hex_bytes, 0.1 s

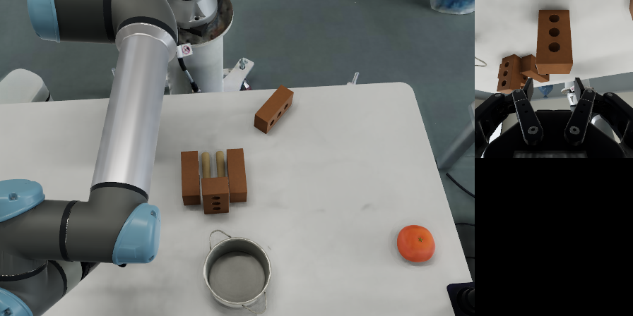R -204 839 305, 27 71 65, -92 0 39, 63. Camera 973, 2 88 47, 100 -2 0

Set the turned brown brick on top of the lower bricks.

7FF80B80580088D741484
